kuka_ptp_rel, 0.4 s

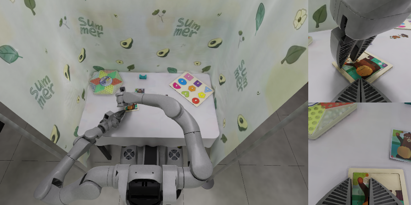R joints 19 9 -113 -67 163 -16 -59, 599 191 24, 50 9 -86, 19 -98 1, 30. L joints 123 61 -21 -133 -59 25 -2, 518 203 19, 78 -46 -42, -51 -86 0, 0. Camera -153 -44 1177, 55 2 -84, 2 -100 -1

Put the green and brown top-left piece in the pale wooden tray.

R: PTP_REL {A1 0.20, A2 -0.11, A3 0.21, A4 -0.11, A5 0.14, A6 -0.01, A7 -0.25}
R: GRIP(28.0)
